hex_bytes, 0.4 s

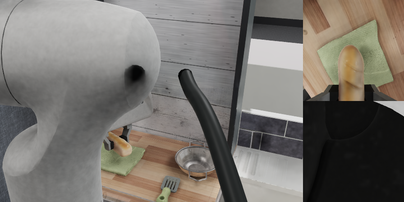R -78 408 627, 8 98 -17, 75 5 66, 27. Camera 463, 0 44 90, 100 0 0

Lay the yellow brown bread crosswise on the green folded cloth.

8BA79A8BE7467CC3BFB39
